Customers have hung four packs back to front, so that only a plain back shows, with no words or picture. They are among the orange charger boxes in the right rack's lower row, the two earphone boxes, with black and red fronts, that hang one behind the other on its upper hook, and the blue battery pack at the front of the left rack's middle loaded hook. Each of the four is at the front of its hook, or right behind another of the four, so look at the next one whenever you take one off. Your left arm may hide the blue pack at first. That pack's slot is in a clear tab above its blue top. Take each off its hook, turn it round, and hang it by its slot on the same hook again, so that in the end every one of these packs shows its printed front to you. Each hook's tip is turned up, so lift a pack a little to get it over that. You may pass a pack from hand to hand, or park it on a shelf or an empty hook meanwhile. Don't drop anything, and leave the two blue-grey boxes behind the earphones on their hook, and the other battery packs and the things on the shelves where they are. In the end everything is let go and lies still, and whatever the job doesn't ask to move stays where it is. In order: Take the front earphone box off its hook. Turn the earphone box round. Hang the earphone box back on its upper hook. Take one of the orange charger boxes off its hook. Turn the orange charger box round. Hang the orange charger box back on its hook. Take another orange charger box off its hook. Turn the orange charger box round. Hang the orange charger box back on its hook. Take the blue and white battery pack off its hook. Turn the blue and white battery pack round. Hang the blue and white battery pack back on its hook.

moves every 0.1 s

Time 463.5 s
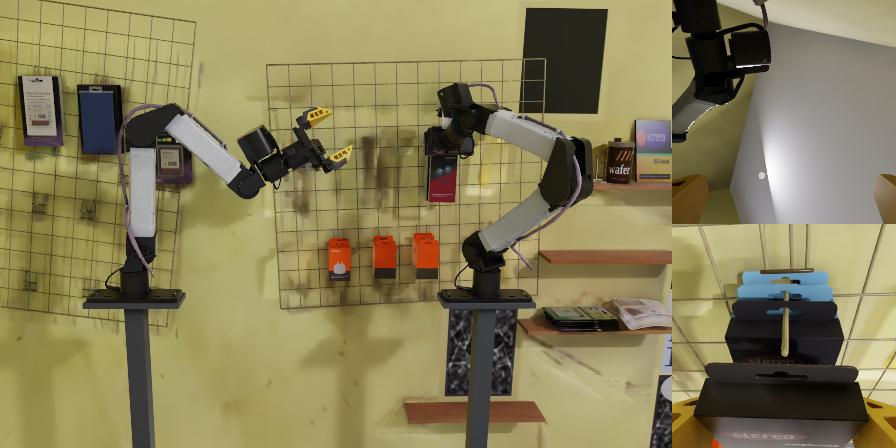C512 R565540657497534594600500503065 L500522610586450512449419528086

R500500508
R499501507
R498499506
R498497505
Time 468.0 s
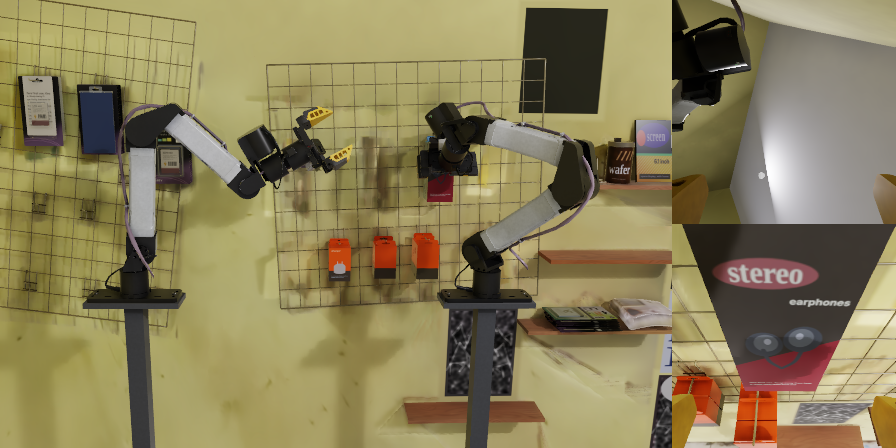C512 R565556651502546589600495500091 L500522610586450512449419528086

R495542499492504501500
R496540498493504501500
R495540495493503502500
R495540493494503502500
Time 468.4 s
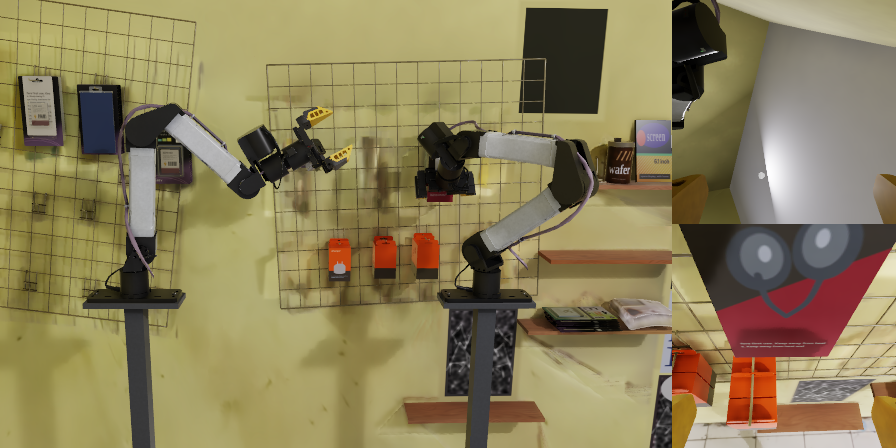C512 R565570649506554584600493498091 L500522610586450512449419528086

R495538492495503502500
R495538491495503502500
R496539490496503502500
R497537490497504502500
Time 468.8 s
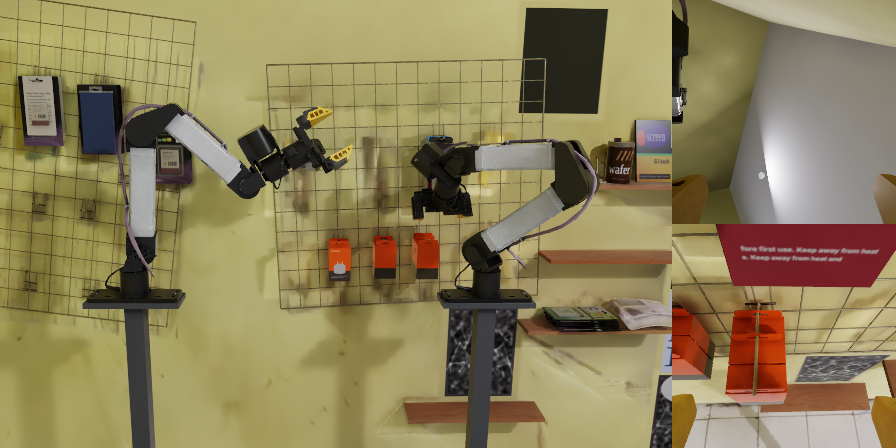C512 R563584645505560580600493499091 L500522610586450512449419528086

R498536489497504502500
R498536489498504502500
R499535489499504502500
R499536489499503502500
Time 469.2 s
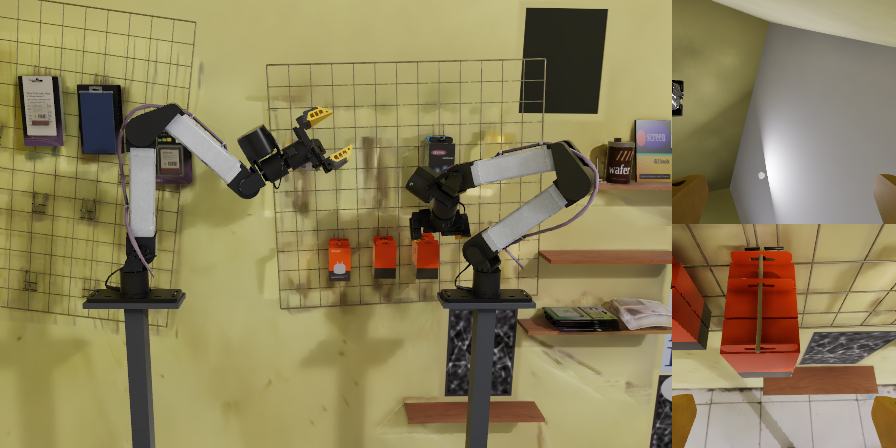C512 R561597641504564576600494499091 L500522610586450512449419528086

R499534490500502502500
R499532491
R501522494501502501500
R501517500502501502500
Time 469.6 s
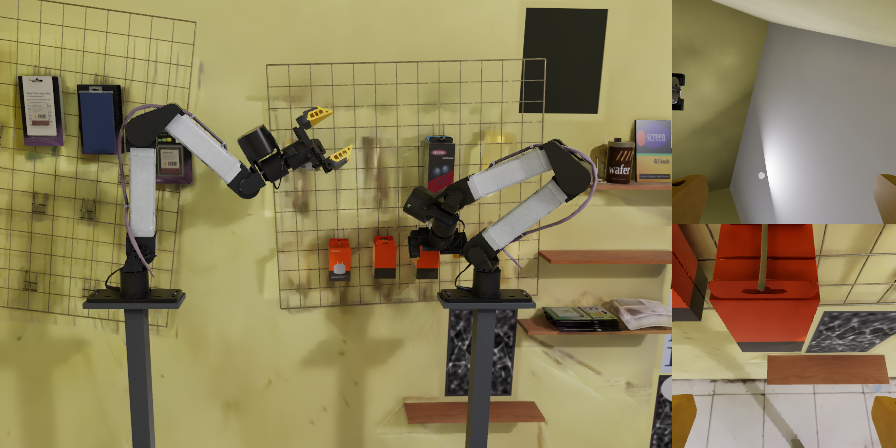C512 R560607638502566575600496501091 L500522610586450512449419528086

R500514505503499503500
R501514506502497501500
R503512504501497498500
R502508505500497497500
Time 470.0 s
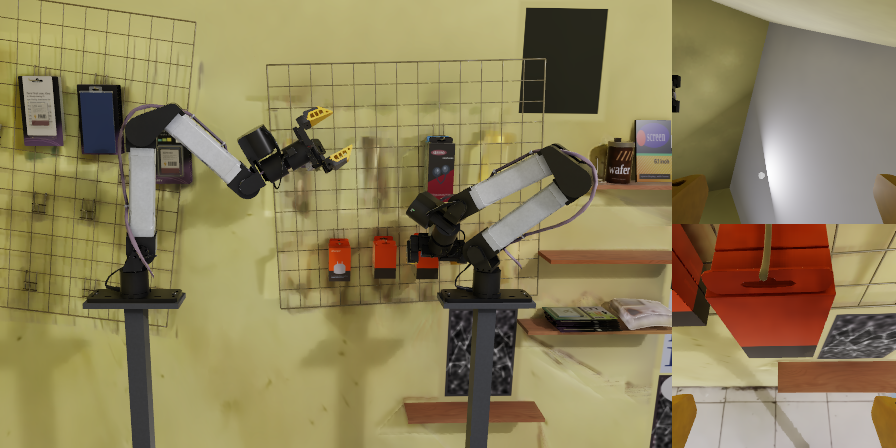C512 R559611640497564577600502502091 L500522610586450512449419528086

R502504506500498497500
R503503507499499497500
R503504507499498496500
R502504507498498496500
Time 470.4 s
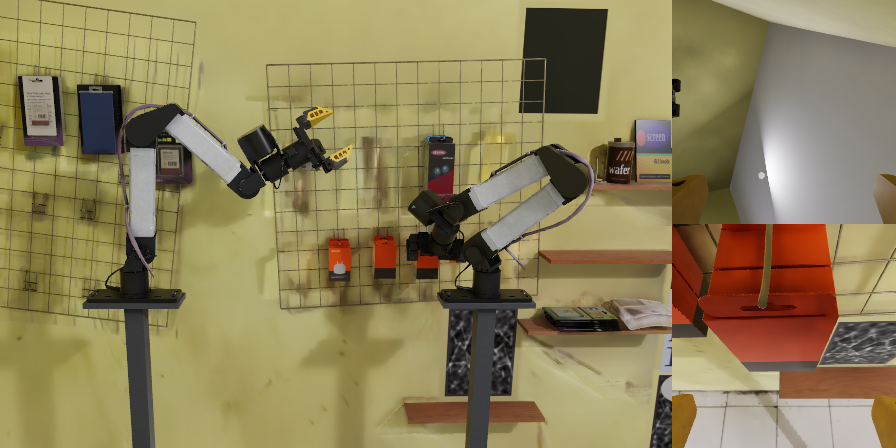C512 R559611643497563578600502502091 L500522610586450512449419528086

R502505506498498496500
R502504503498498497500
R501503501499499497500
R501503500
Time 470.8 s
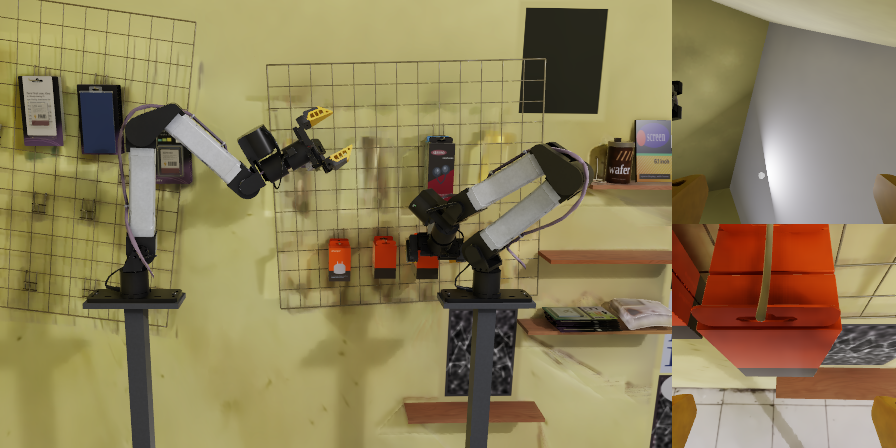C512 R559611644497564577600500504091 L500522610586450512449419528086

R501503500
hold
R502501500
R502501500
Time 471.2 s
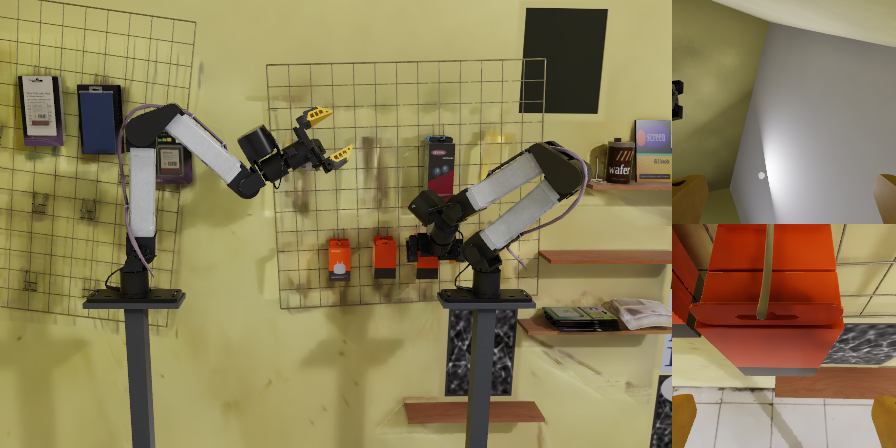C512 R559612644497564577600500504091 L500522610586450512449419528086

hold
R499501509
R498501516
R499503514
R497502512498498499500
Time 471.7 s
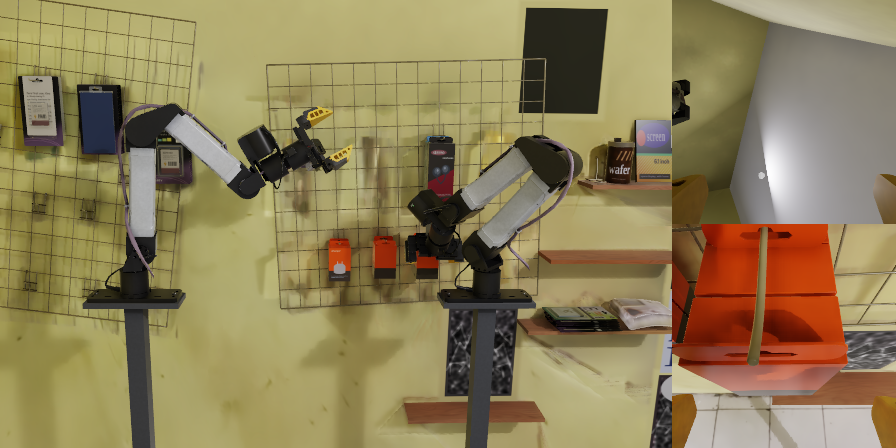C512 R559612648500563577600499501091 L500522610586450512449419528086

R495500512499497500500
R494499513
R493498511
R493496509
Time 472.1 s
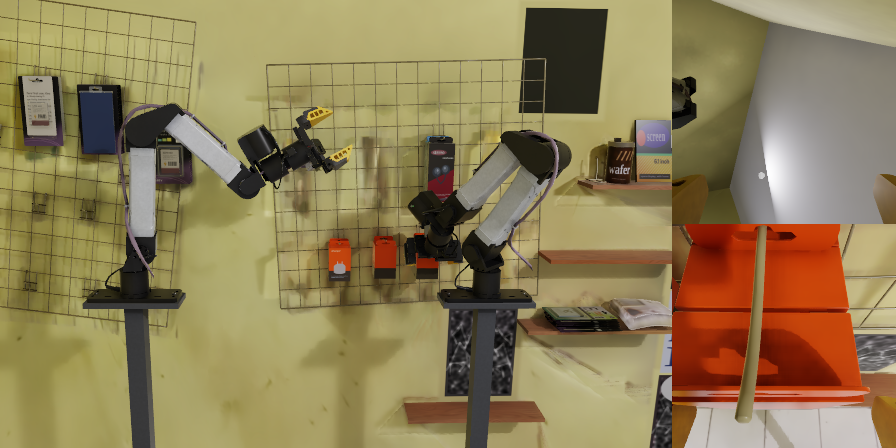C512 R559615651501565576600496503091 L500522610586450512449419528086

R493490511500498502488
R493483514501499503488
R491482513502499504494
R491485510501499503500
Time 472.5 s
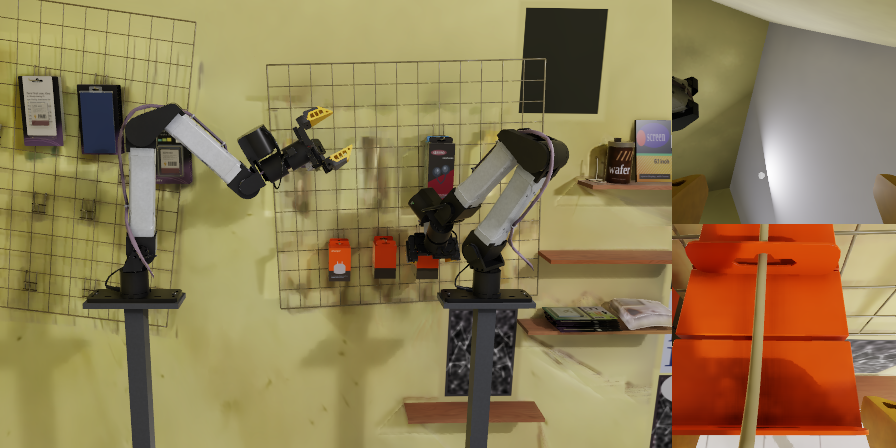C512 R559613653500565576600496503079 L500522610586450512449419528086

R493490507501499503500
R493490507501499503500
R493490506501499503500
R493489506501499503500
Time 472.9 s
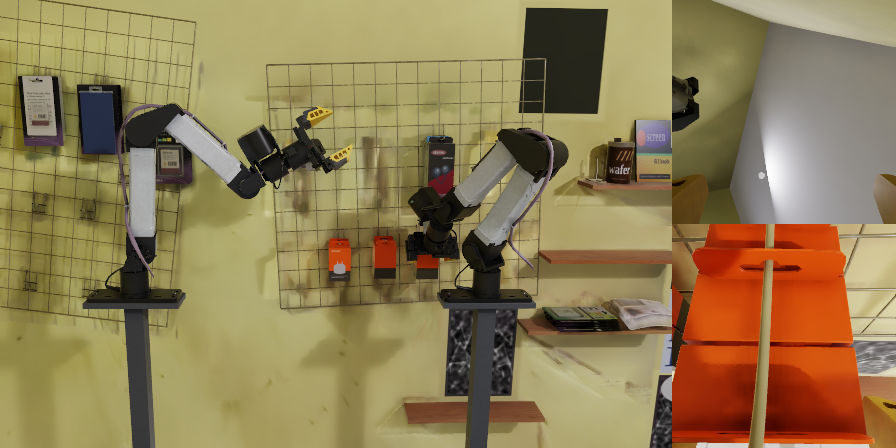C512 R558612653499565576600497504079 L500522610586450512449419528086

R495491505
R497495503
R498498501
R499498501
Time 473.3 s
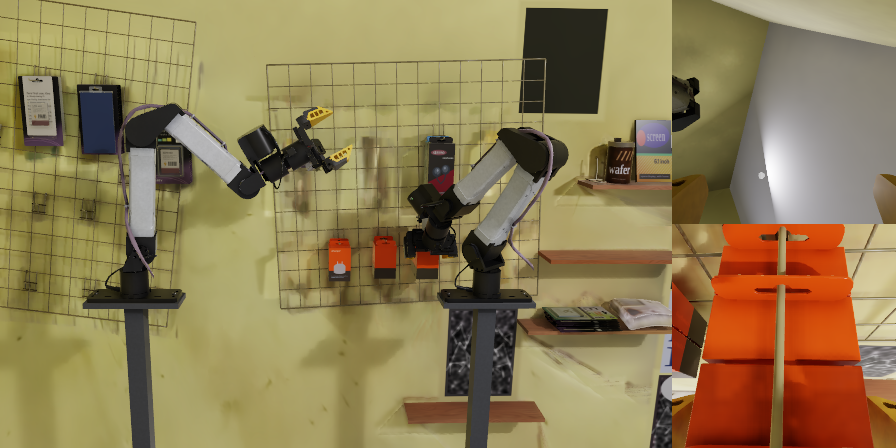C512 R557611654498565576600498504079 L500522610586450512449419528086

hold
hold
hold
R500500500501500500466
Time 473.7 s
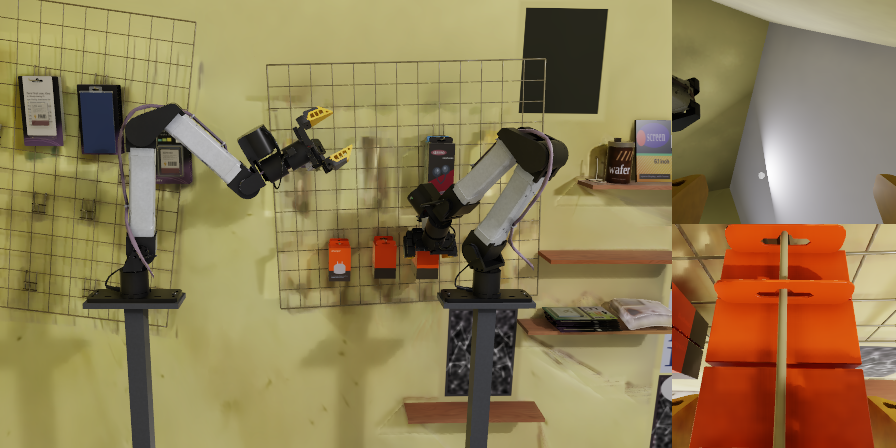C512 R557611654498565576600498504070 L500522610586450512449419528086

R500500500501500500466
R501500500501501500484
R501500500501500500490
R501500500501500500491
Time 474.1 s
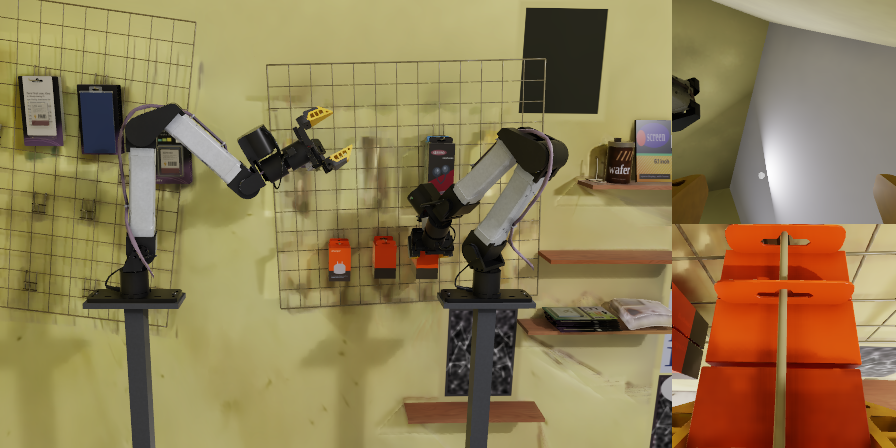C512 R557611654498565576600498504055 L500522610586450512449419528086

R501500499500500500491
R501497499
R501493499
R500493500
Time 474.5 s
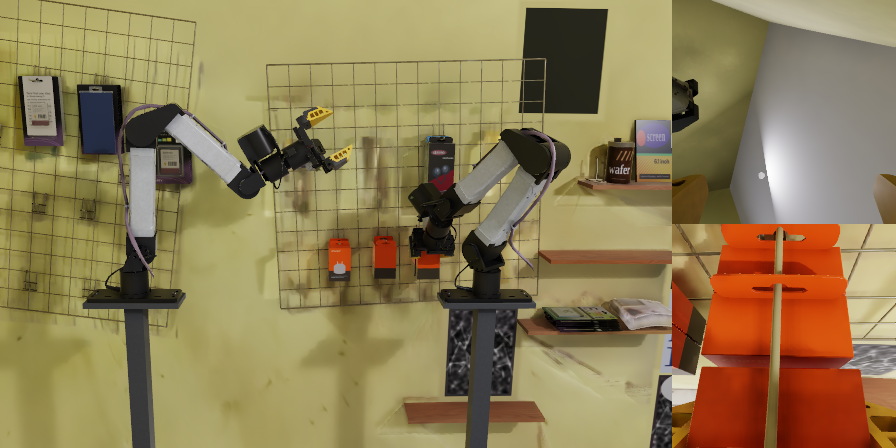C512 R558610654498566576600498504055 L500522610586450512449419528086

R498492503
R498493503
R498495502
R498495502
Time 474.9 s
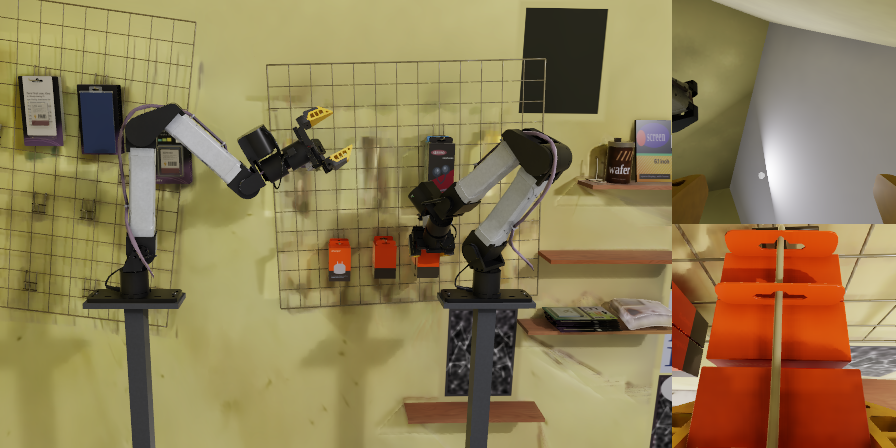C512 R557610654498565576600498504055 L500522610586450512449419528086

R498496502
R499496502
hold
hold
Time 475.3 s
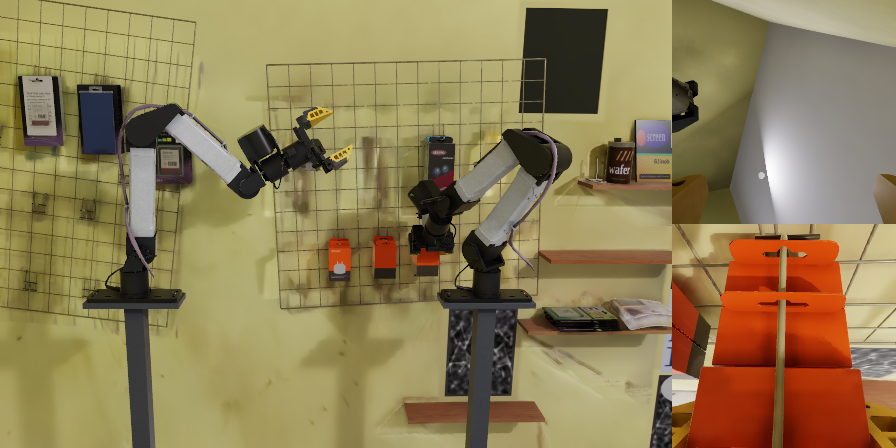C512 R557609654498565576600498504055 L500522610586450512449419528086

R500499498
R500498495
R500498495
R499498494
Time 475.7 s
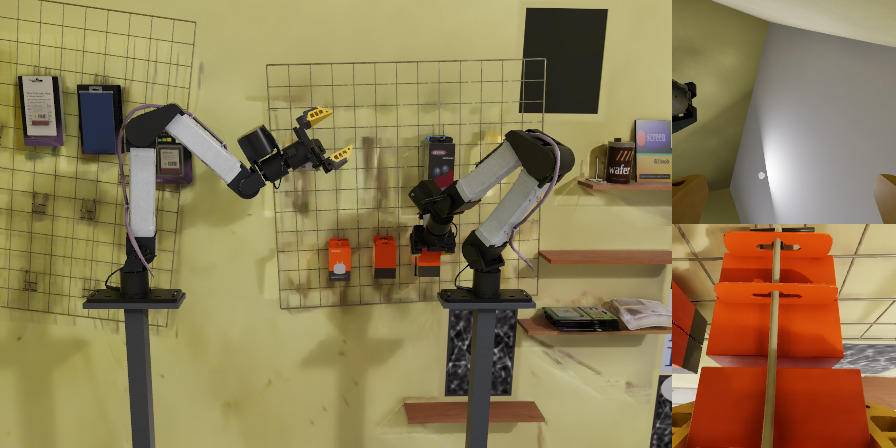C512 R558609653498566575600497504055 L500522610586450512449419528086

R498498493
R499498492
R500498494503502501490
R501498493503502501490
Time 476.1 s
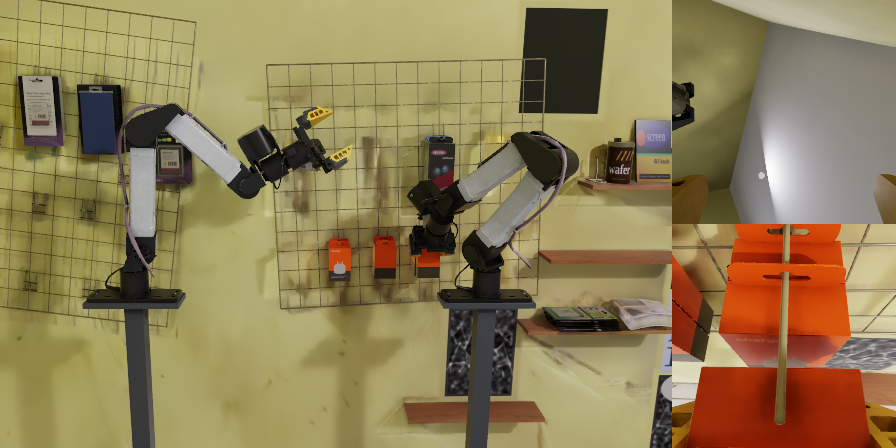C512 R557609650497567574600498506055 L500522610586450512449419528086

R502498493503503501490
R503498492503503501490
R504498494504503500490
R504498497504503500490
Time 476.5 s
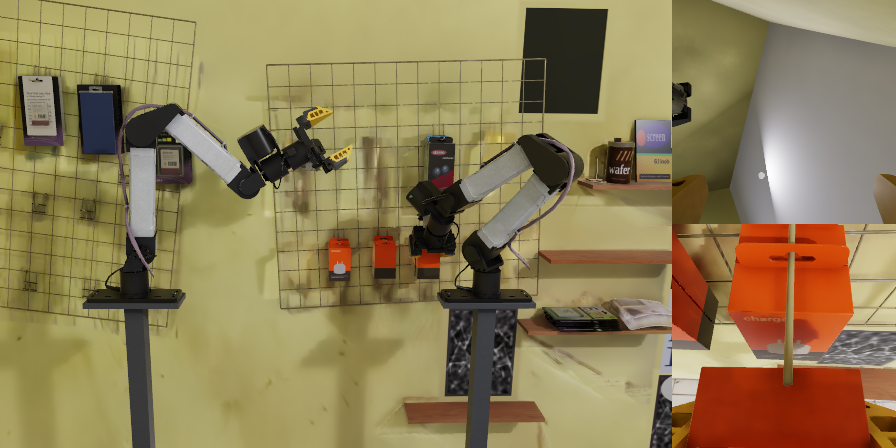C512 R557609648497567574600499506055 L500522610586450512449419528086

R504498500504503500490
R504499501504503499490
R505499501504503499490
R505499501504503499490
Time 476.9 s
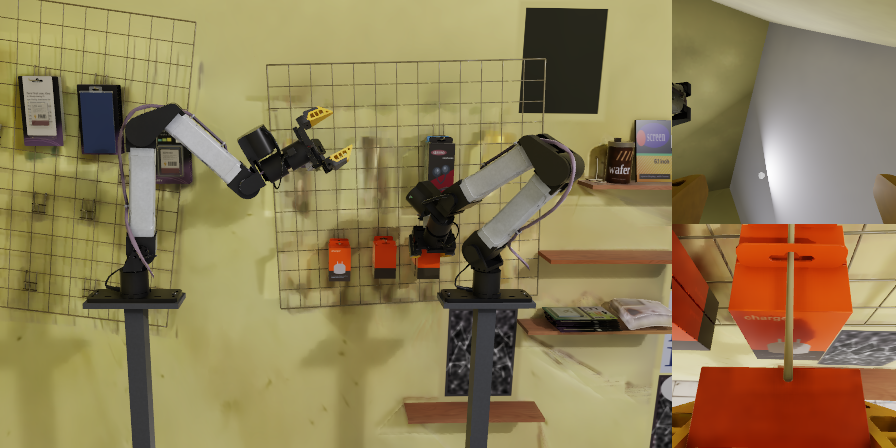C512 R557609647497567574600499505055 L500522610586450512449419528086

R505499501503502499490
R504499501503502499490
R504499501
R503499501
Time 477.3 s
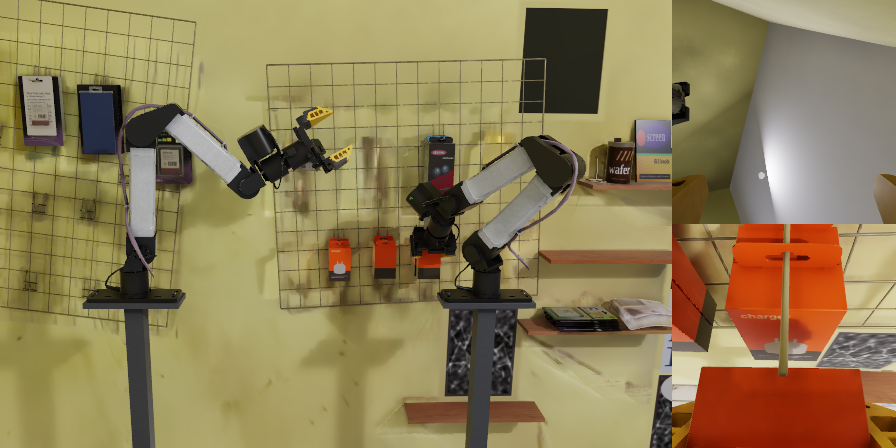C512 R557609647498565576600498505055 L500522610586450512449419528086

R502499501
R502499501
R501499501
R501498486
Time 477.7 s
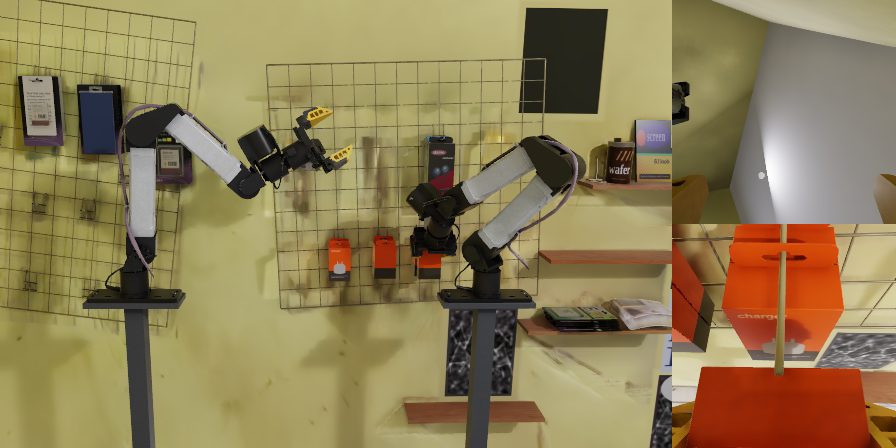C512 R558609647499565576600497504055 L500522610586450512449419528086

R502497471
R501496477
R492487482498500508490
R485480480494497509490
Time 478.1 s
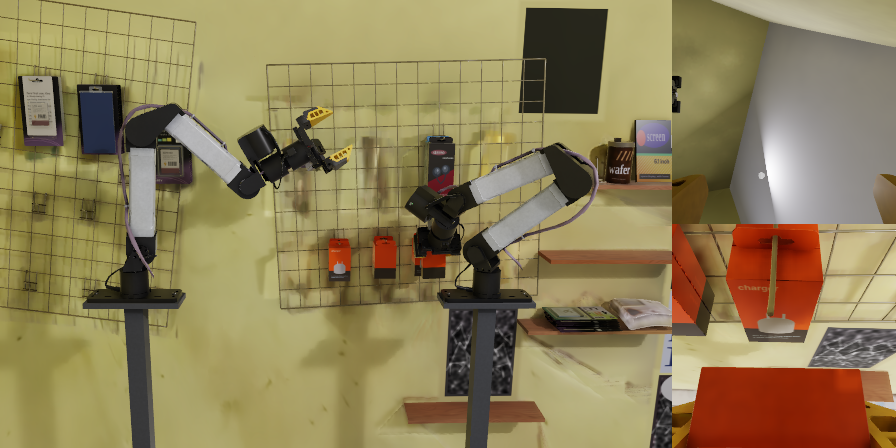C512 R559605640499562578600496504055 L500522610586450512449419528086

R478476479493493511490
R473471480494492514490
R474472478493490513490
R475473478493489512490
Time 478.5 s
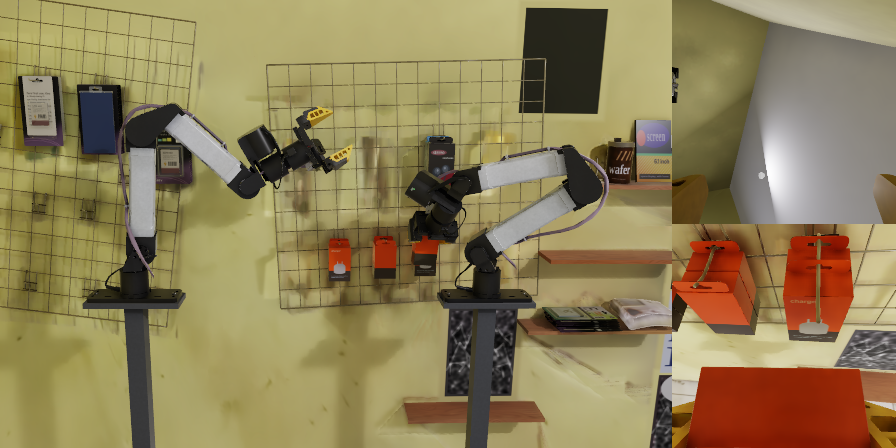C512 R552594635485561578599508512055 L500522610586450512449419528086

R474471479494488514490
R474471479494486514490
R479479482494488511490
R479478483495486511490
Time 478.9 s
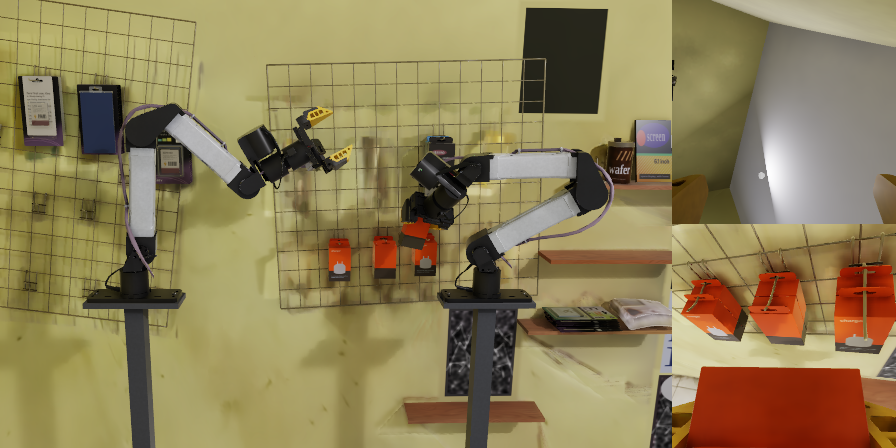C512 R546583632469556577595524521055 L500522610586450512449419528086

R476477483496483511490
R473472483498480514490
R472471483500477513490
R473474484502476511490
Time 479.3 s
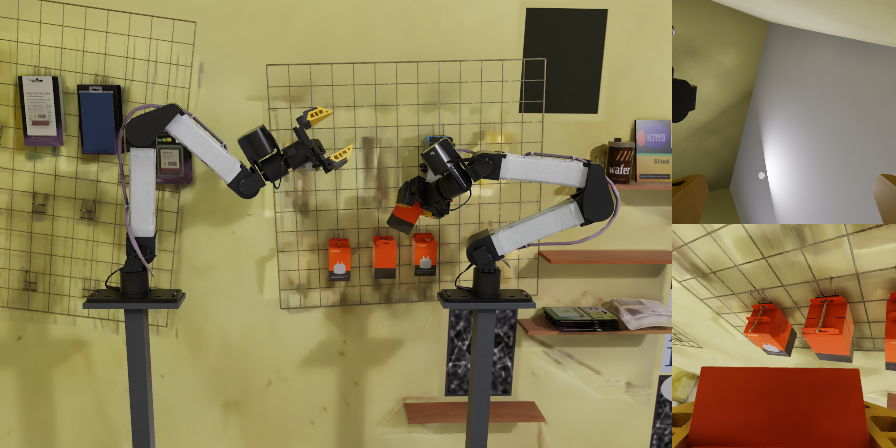C512 R539572630450543575584543532055 L500522610586450511449419528086

R473476485503475510490
R475478486505475508490
R475482486507474507490
R473486485508472506490
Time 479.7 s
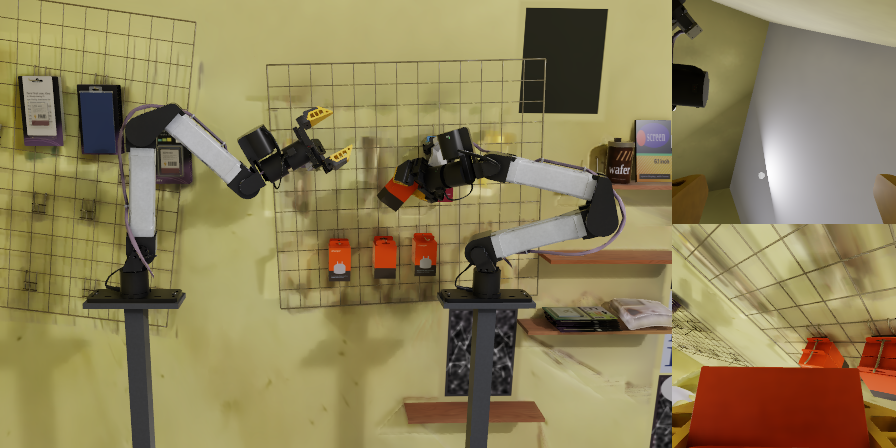C512 R535558631435523572570555545055 L500522610586450512449419528086

R472491484509471505490
R471492482510470504490
R470490479511469505490
R470489479512469505490
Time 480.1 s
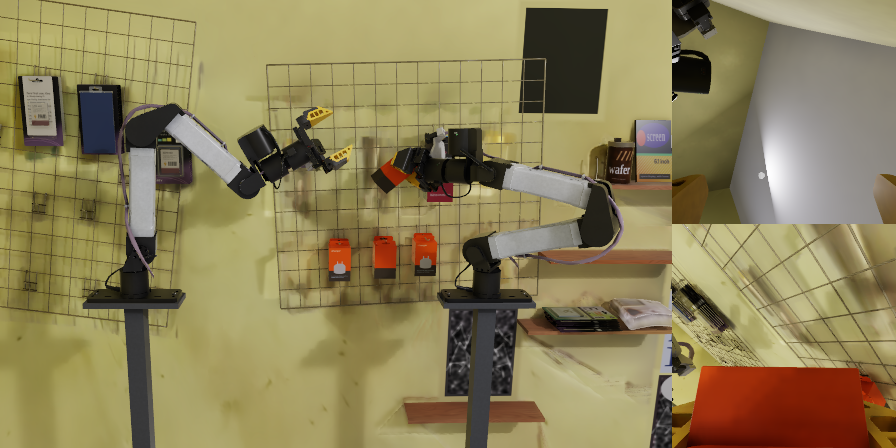C512 R531548633425502566555557561055 L500522610586450512449419528086

R471488478513469505490
R472490478513469504490
R471492478512469502490
R472495479512470500490 L496512510501499503509
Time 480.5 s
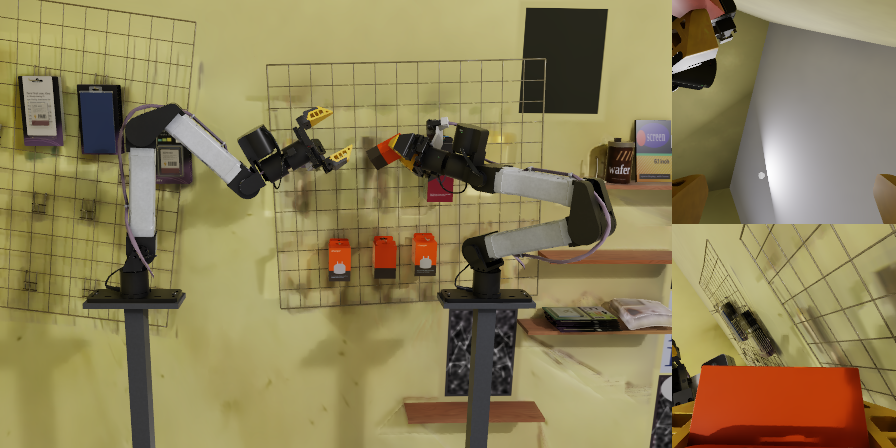C512 R528535633418478552536551578055 L500522610586450511449419528088

R473495479512471499490 L493523520502497505508
R477505480507475496490 L493524520502497506500
R479506481506476495490 L493530519502497507500
R482503482507478497490 L494531516502498508500
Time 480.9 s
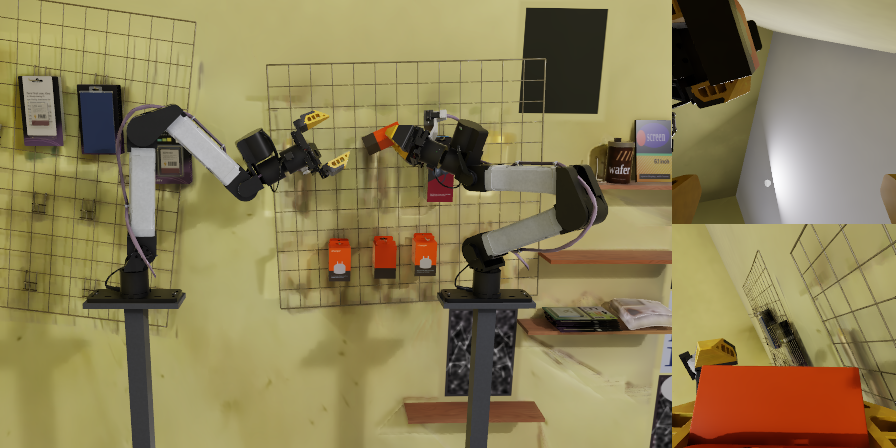C512 R525527630414465537521541589055 L498527617587453514450417525093

R483501484507480497490 L494532517502498508500
R484509486503482494490 L495528513502499507500
R486508487503483493490 L497521506502500505500
R488503487504485495490 L498515501502500504500
